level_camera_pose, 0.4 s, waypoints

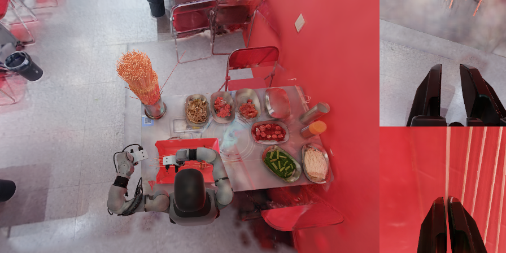R -83 1105 152, -21 95 -21, -1 21 98, 2. L -300 993 166, 4 100 9, 35 7 -94, 18. Camera 1161, -1 94 35, 100 1 0
R479776288479595479499521598002 L425748291504600509535507406018

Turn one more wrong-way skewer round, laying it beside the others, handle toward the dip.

R476778287478596481508522597000 L425748291504600508535507406018
